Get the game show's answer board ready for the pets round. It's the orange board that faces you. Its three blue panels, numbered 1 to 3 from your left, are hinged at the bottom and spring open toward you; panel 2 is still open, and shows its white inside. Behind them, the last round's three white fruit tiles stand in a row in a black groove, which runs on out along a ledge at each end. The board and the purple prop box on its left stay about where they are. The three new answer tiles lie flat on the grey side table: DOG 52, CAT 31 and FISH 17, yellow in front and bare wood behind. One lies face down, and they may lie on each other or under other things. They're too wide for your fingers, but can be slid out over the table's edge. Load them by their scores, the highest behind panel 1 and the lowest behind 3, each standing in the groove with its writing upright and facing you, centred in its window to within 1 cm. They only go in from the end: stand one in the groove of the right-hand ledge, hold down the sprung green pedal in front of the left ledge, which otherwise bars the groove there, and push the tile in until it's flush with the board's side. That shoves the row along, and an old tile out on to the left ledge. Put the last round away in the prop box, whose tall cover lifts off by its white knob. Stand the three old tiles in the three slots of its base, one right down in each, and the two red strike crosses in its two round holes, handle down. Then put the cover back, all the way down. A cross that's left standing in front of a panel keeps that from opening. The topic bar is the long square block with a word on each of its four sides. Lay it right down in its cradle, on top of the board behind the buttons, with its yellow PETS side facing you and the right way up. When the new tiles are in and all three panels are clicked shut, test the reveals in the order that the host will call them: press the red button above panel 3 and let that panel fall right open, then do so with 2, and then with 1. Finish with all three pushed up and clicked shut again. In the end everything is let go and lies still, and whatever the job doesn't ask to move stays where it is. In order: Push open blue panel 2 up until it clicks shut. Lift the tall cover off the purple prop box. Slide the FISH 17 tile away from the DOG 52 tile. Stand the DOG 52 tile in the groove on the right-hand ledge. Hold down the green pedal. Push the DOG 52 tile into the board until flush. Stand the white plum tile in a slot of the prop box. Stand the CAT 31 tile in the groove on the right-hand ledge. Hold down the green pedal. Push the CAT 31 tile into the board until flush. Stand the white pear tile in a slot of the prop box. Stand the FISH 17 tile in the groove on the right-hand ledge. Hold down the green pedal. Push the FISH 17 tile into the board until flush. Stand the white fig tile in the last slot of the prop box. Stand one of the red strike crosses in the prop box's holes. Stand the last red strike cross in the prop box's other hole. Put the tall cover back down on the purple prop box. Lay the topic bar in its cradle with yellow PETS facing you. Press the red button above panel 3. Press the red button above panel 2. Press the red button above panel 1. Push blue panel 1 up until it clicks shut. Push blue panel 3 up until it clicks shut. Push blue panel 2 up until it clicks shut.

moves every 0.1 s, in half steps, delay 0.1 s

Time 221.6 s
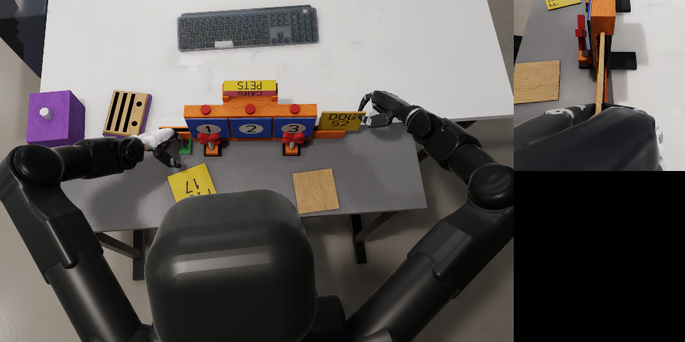C572 R558752371430571499496498600004e599682300 L446772350548584474503528596054e399680310

R500512500500500500525 L504520498
R502504500500500500525 L506518500
R500500500500500500515 L506518502
R500500500500500500505 L504512500
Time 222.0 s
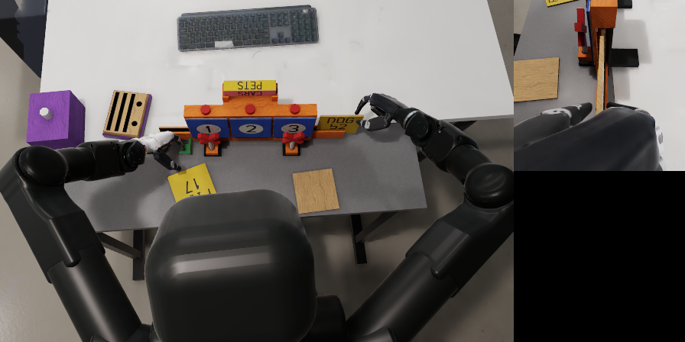C572 R558754371430571498496498600018e598684301 L446775350548584473503529596054e400684311

Re509510493 L504512500e496516498
Re509510493 L506512502e496518498
L502516500
R504502498 L500514500
